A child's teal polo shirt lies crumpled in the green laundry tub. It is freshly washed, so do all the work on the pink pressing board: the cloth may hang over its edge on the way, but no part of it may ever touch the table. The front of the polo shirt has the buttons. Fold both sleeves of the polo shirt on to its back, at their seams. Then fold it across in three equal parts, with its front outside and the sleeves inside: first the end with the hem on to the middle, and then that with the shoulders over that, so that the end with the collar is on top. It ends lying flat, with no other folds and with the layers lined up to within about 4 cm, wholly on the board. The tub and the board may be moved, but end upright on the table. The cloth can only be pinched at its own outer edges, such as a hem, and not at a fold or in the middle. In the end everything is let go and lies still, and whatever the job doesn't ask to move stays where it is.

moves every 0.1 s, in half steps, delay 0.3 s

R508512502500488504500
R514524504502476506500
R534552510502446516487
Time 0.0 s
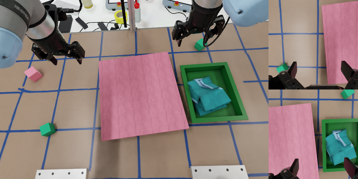C567 R548611341506600506600494504089 L433614327496600507600504503089

R550574514504420522487
R570602520506390532475
R584624524508366538475
R592638526508352542474
R598648526510342546476
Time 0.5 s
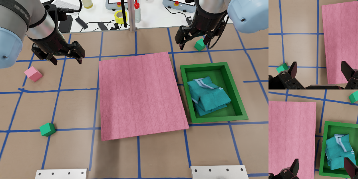C567 R551616342499600506597500523084 L433614327496600507600504503089

R602658526510332548475
R606666526510324552476
R604672522510320554477
R602678520510314556479
R594690518510330552488
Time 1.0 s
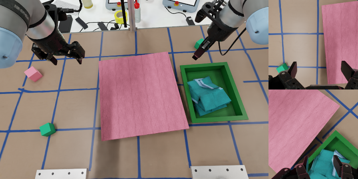C567 R563634345478598500562514577053 L433614327496600507600504503089

R586706514508346548490
R570706508508368542500
R554698502506390536500
R538662498504418528500
R522620496502444520500
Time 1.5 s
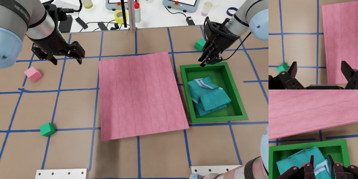C567 R574655348465592482494517598031 L433614327496600507600504503089

R512576498502466512500
R506544500502482506500
R504522502502490502500
R504510502
R502506502
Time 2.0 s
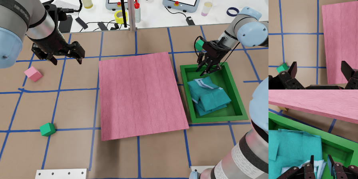C567 R580677348463587468452512587031 L433614327496600507600504503089

hold
hold
hold
hold
hold
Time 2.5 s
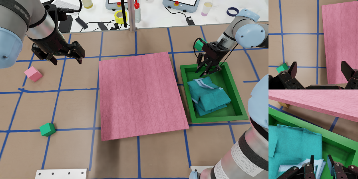C567 R580680348464587468450511586031 L433614327496600507600504503089

hold
R496506496
R494514494500502502500
R486532488502504504500
R480550480504506506500
R474562478504504504500
R474566476
R476556480
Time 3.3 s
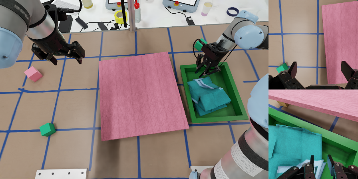C567 R579681347463587468450510586031 L433614327496600507600504503089

R478548482
R486532488
R490520492
R494510494500500502470
R498506496500500502470
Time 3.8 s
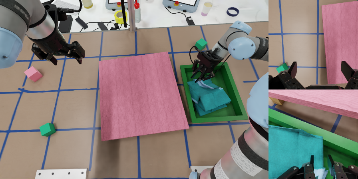C567 R576690344461587470451508587031 L433614327496600507600504503089

R498502498500500502470
hold
R500500500500502500483
R502500500500502500489
R502500500500502500489
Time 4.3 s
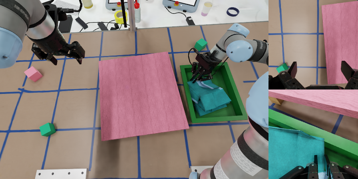C567 R575692344461587470451508587015 L433614327496600507600504503089

R502500500500500500489
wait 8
R500492502
R502484502
R506464504500500498490
R512446506502500496490
R520416500504502494490
R528396492506502492490
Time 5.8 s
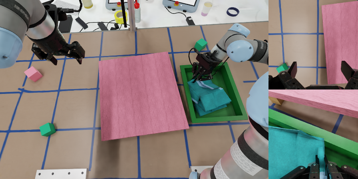C567 R575691343461587470451508587012 L433614327496600507600504503089

R538374480510502486490
R546358470514502480490
R550348460518502476490
R552344452518502474490
R552342450518502474490
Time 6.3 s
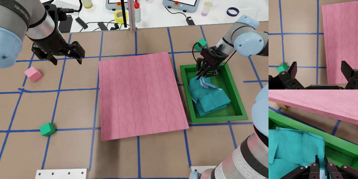C567 R579677343465589473452507587012 L433614327496600507600504503089

R552340448518502476490
R548338452518502476490
R544336454518502476490
R538334460516502480490
R534328468514502484490
